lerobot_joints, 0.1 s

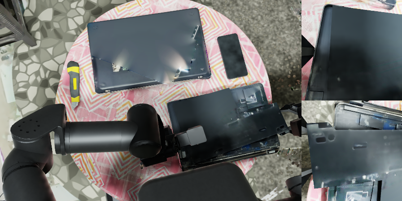R joints 16 -93 43 -98 -4 -17 16, 201 -419 54, 14 37 -92, 98 9 19, 55. L joints -57 22 -103 -114 77 65 46, 231 -28 53, 27 -22 -94, -96 -14 -25, 0. Camera 148 45 1139, 18 -4 -98, -19 -98 0
{"right_j1.pos": 15.9, "right_j2.pos": -92.9, "right_j3.pos": 43.4, "right_j4.pos": -98.4, "right_j5.pos": -3.7, "right_j6.pos": -16.5, "right_j7.pos": 15.9, "right_grip.pos": 52, "left_j1.pos": -56.8, "left_j2.pos": 22.3, "left_j3.pos": -102.9, "left_j4.pos": -113.9, "left_j5.pos": 77.4, "left_j6.pos": 64.5, "left_j7.pos": 46.3, "left_grip.pos": 0}

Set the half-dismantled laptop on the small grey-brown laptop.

{"right_j1.pos": 15.7, "right_j2.pos": -90.4, "right_j3.pos": 43.0, "right_j4.pos": -97.3, "right_j5.pos": -2.7, "right_j6.pos": -18.3, "right_j7.pos": 16.0, "right_grip.pos": 52, "left_j1.pos": -56.2, "left_j2.pos": 21.5, "left_j3.pos": -102.9, "left_j4.pos": -113.1, "left_j5.pos": 75.7, "left_j6.pos": 62.4, "left_j7.pos": 45.4, "left_grip.pos": 0}
